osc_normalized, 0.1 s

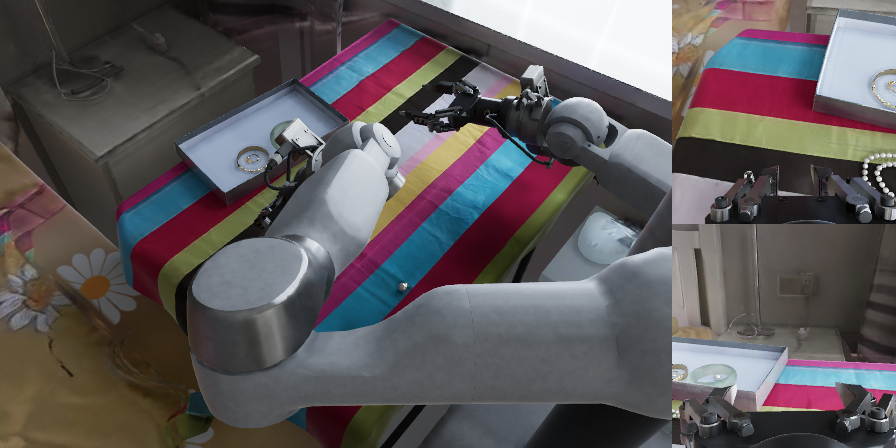R 544 -202 112, 96 15 -24, 16 -99 0, 88. L 584 161 64, 61 11 -79, 16 -99 -1, 28. Camera 79 547 841, 41 -46 -79, -75 -66 0

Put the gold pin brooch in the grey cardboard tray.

[0.000, 0.000, 0.000, 0.000, 0.000, 0.000, -1.00, -0.078, 0.070, 0.005, 0.004, -0.034, 0.055, 0.37]
